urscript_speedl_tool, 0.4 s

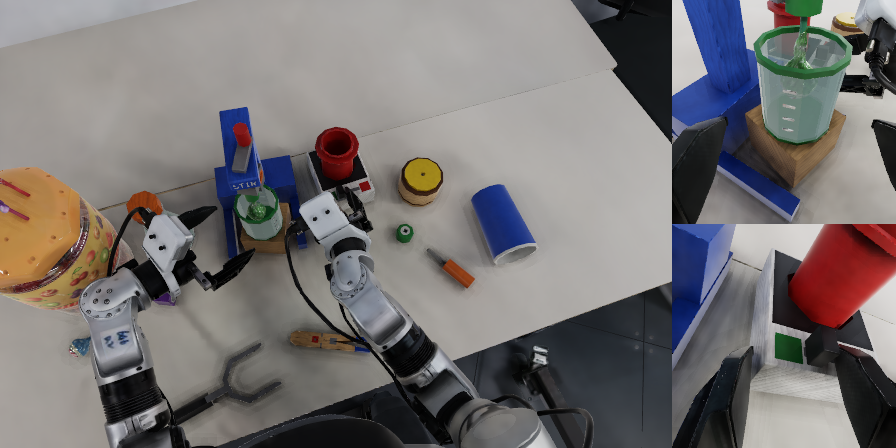R -1 642 318, -17 36 92, 86 -41 32, 42. L -150 582 239, 72 24 65, 67 0 -74, 80. Camera 680, 0 92 40, 100 0 0

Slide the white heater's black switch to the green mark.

speedl(in_tool([0.002, 0.000, 0.000, 0.01, -0.01, 0.00]), a=5) # right
rq_move(89) # right
speedl(in_tool([0.000, 0.000, 0.000, 0.00, 0.00, 0.00]), a=5) # left
rq_move(0) # left
